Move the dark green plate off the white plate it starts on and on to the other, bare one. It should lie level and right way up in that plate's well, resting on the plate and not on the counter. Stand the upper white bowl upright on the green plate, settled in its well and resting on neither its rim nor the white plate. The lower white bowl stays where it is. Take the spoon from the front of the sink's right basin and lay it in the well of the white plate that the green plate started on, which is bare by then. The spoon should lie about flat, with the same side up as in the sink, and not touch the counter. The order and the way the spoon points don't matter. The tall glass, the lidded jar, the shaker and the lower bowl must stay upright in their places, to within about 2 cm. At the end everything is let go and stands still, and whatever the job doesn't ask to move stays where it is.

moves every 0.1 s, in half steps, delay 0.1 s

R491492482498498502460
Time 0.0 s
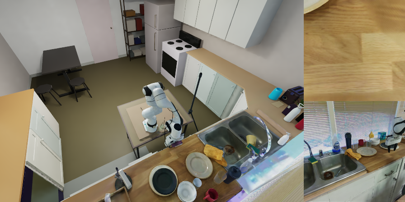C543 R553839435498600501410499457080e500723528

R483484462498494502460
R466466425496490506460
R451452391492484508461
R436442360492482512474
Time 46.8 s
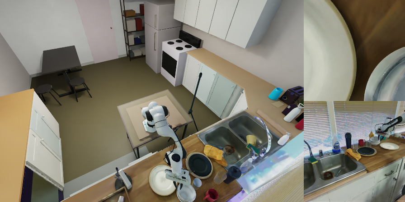C543 R557839339513593465590474465033e509747468

R498498502500500500466
R498498502502500500482
R500496502500500500493
R502490498500500500493
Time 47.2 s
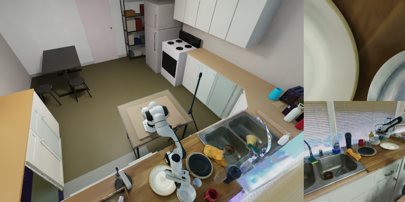C543 R556840340513593466590474465007e509747468

R502490498500500500493
R502490498
R502490498
R502490498
R502490498
R502492498
R502496498
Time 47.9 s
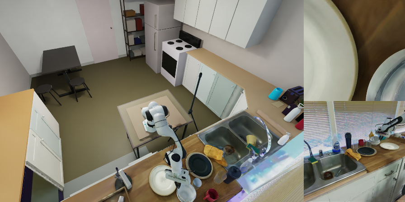C543 R556839339513593465590474465007e509747468

hold
hold
hold
hold
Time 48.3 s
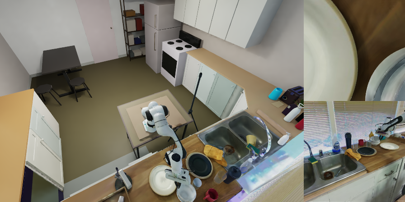C543 R556838339513593466590475465007e509747468

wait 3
R500488498502500496493
R500474498504500494493
R500460498506500492493
R500450500508500490493
R502442504514500484493
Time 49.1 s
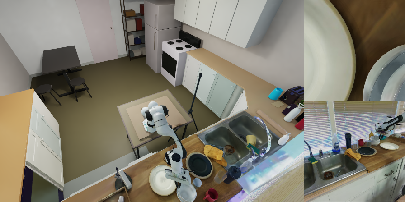C543 R556835339513593467590474464007e509747468

R502438508519498479493
R502434508523496475493
R502434506525494473493
R504446502519494475493
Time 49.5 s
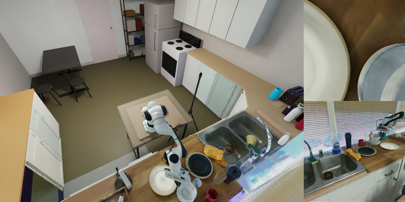C543 R555826340520595476587472459007e506747468

R510460496515494478493
R514482494509494482493
R518498493506492486493
R520506493502492488493
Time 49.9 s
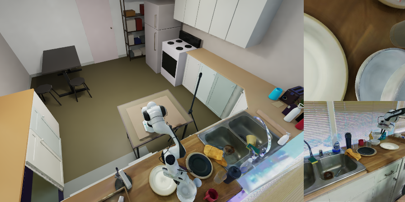C543 R554819341526595483585469456007e504747467

R520508495502492490493
R518504495502494490493
R516500496500494490493
R512500496500494492493
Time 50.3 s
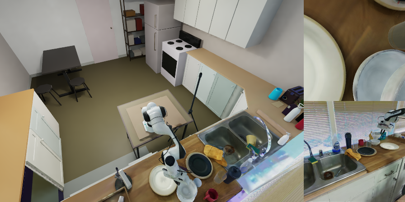C543 R555820340528595485584468457007e504748466

R506500498
hold
hold
hold
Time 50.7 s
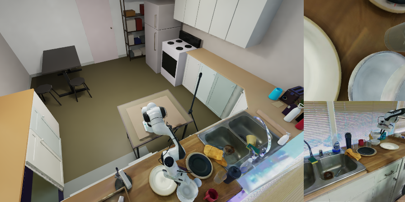C543 R556820340531594485584465459007e504749465

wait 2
R496480510
R493462518
R491444532
R491430546
R508436572
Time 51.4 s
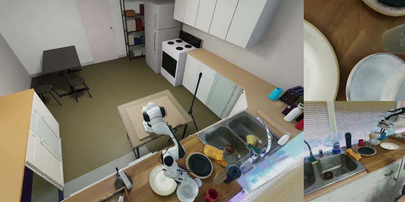C543 R556816341533593486584464459007e504748467

R523450595
R542474623500502506493
R554492640500504508493
R560504646498506508493
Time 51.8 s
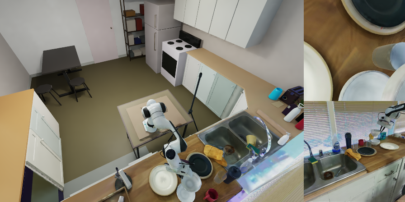C543 R562807351534593487585463461007e505741474

R560512646498510508493
R560520642498510506493
R560526636496512506493
R560534626496512506493
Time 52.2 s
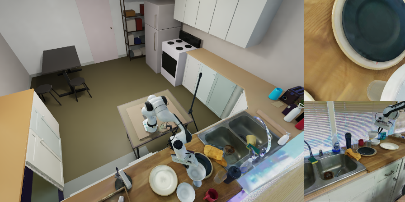C543 R577807370534593489585464462007e508733487

R562538620494512506493
R563544616494510504493
R565546610494510504493
R559552600494510504493
